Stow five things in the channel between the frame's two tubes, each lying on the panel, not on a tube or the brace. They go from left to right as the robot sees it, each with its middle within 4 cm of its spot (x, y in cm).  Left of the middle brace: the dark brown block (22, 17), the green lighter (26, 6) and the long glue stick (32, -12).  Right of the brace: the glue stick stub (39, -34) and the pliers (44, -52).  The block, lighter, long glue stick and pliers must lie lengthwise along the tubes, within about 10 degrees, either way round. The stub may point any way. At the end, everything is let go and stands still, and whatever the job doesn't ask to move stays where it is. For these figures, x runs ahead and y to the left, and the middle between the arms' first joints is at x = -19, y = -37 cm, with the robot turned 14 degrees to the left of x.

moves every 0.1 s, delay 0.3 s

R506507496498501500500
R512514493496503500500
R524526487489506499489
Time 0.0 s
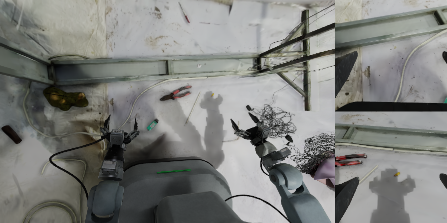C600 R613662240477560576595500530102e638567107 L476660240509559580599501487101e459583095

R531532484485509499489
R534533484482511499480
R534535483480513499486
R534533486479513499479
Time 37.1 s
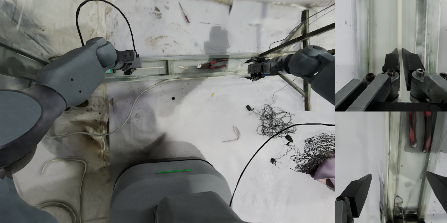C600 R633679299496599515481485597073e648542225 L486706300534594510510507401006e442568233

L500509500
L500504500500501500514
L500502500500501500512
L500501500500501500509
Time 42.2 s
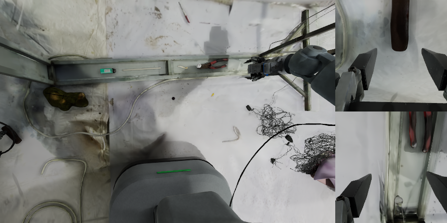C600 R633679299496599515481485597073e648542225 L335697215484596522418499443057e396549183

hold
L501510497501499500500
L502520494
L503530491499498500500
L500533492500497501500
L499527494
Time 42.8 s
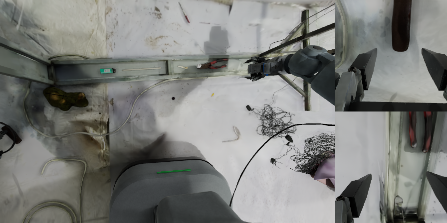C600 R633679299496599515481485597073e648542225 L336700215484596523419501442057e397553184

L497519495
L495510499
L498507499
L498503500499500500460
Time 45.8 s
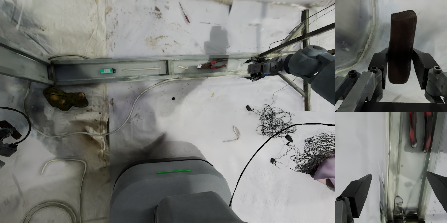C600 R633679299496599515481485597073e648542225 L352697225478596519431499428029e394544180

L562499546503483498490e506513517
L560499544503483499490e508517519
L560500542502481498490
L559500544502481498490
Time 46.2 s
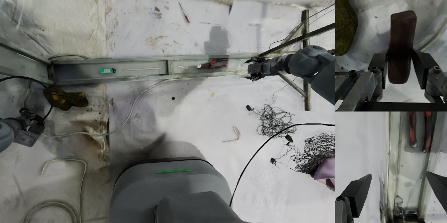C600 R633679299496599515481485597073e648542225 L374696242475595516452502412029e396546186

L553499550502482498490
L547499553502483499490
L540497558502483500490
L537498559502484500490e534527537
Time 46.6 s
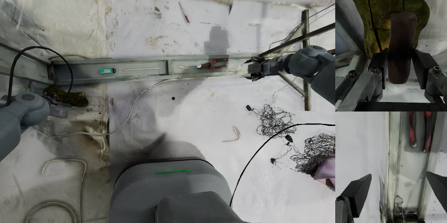C600 R633679299496599515481485597073e648542225 L397697259473596510478504402029e403553198

L532503560502485500490e540530536
L530510555502486500490
L519522539501491500490
L509532525501494501490
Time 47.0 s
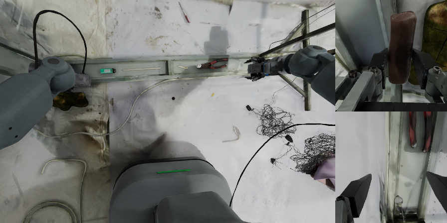C600 R633679299496599515481485597073e648542225 L414697282472596506500506400029e416564213

L497531509500496502490
L496523503
L493513501
L497509500
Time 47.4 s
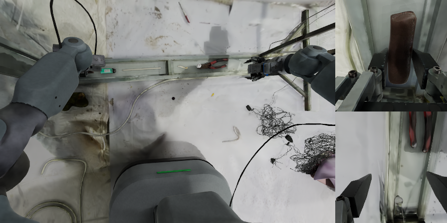C600 R633679299496599515481485597073e648542225 L421708294472596504509507401029e432574223

L500505500500499500517
L501502500500500499517
L501500501500500499514
hold
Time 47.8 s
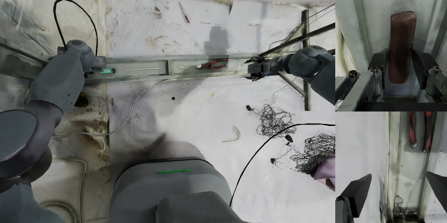C600 R633679299496599515481485597073e648542225 L419712294471596504510507401031e438578224

hold
hold
hold
L501491500
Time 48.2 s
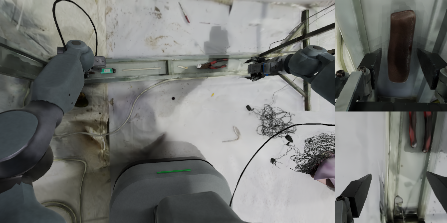C600 R633679299496599515481485597073e648542225 L419712294472596504510507401045e437578224

L501482500
L502466497
L505456493
L514451482500502500516
L521451471500502499516
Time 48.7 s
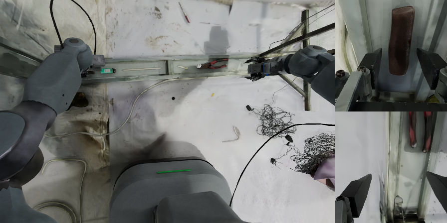C600 R633679299496599515481485597073e648542225 L419704293471596503511507401045e431573222

L526461463500502498523
L525468462500502499515
L521480468500502499511
L516486479500502499505e488496485
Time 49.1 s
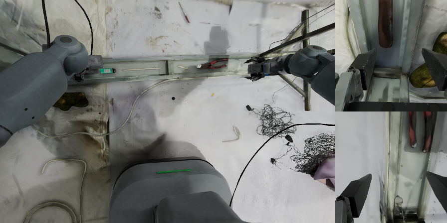C600 R633679299496599515481485597073e648542225 L423685284471596504512508401063e416561216

L507493489e494501491
L504498496
hold
L498500499
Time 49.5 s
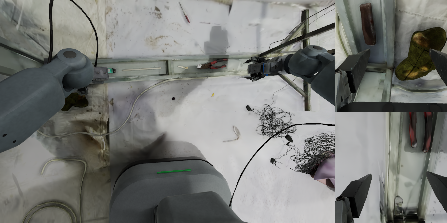C600 R633679299496599515481485597073e648542225 L429679275472596504510507401074e410557210

L498500499
L498501499
hold
hold
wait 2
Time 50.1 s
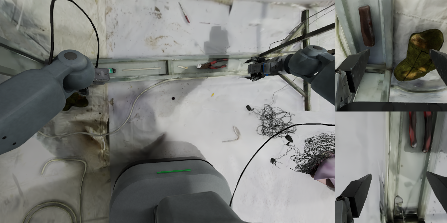C600 R633679299496599515481485597073e648542225 L429679274472596504510507401074e409557209

hold
hold
hold
hold
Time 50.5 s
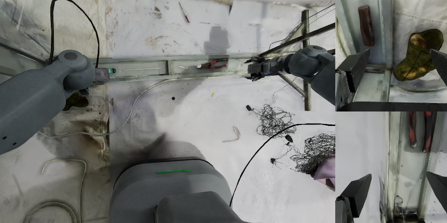C600 R633679299496599515481485597073e648542225 L429679274472596504510507401074e409557209

hold
hold
hold
hold
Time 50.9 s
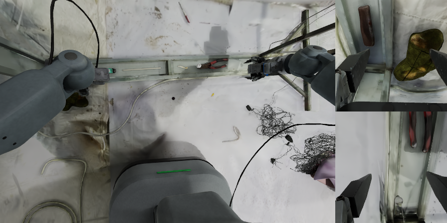C600 R633679299496599515481485597073e648542225 L429679274472596504510507401074e409557209

hold
hold
hold
hold
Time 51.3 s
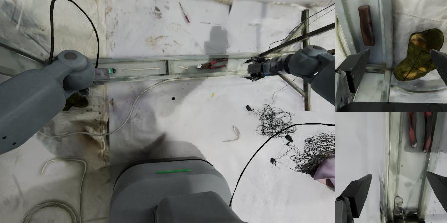C600 R633679299496599515481485597073e648542225 L429679274472596504510507401074e409557209

done
